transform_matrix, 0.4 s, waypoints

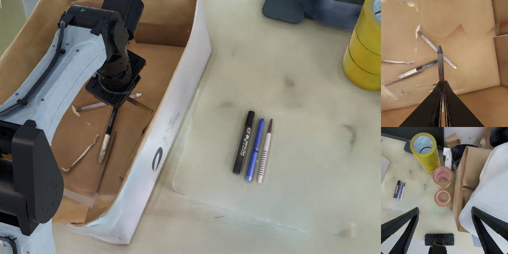R 274 -352 310, 50 1 -87, 0 -100 -1, 98. L 422 240 87, 12 14 -98, 88 -48 4, 7. Camera 0 -1 855, 41 12 -90, 5 -99 -11
right matrix: 0.867 -0.003 0.498 0.274 -0.006 -1.000 0.005 -0.352 0.498 -0.007 -0.867 0.310; gripper: 0.098
left matrix: 0.464 0.878 0.116 0.422 0.868 -0.477 0.137 0.240 0.175 0.037 -0.984 0.087; gripper: 0.007

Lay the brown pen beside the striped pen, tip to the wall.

right matrix: 0.867 -0.003 0.498 0.274 -0.007 -1.000 0.005 -0.352 0.498 -0.008 -0.867 0.310
left matrix: 0.471 0.879 0.074 0.415 0.866 -0.477 0.152 0.243 0.169 -0.007 -0.986 0.100; gripper: 0.000
